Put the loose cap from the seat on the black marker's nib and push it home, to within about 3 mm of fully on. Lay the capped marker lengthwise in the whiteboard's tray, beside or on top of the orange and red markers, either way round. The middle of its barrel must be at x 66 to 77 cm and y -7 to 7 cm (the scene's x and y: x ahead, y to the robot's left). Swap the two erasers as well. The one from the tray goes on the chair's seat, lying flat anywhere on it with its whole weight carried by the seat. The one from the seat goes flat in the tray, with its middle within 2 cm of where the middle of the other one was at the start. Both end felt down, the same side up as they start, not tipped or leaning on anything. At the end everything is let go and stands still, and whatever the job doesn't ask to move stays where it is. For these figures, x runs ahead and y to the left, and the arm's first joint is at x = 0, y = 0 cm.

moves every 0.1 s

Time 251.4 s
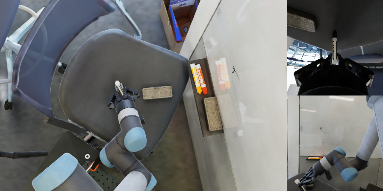C582 R475832307477565573409512461017

R533482500498478465490
R540484500498472458490
R542486499497471457490
R543487499495469458490
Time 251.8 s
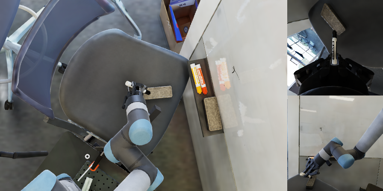C582 R489827307490576564444549433017

R543487499493468459490
R542487500491466460490
R542486500489465461490
R542487500487465462490
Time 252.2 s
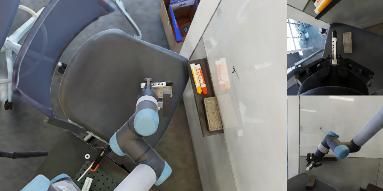C582 R505822306506585553505552415017

R542486499486465463490
R542487499483463465490
R542487499481463467490
R542488500478463469490
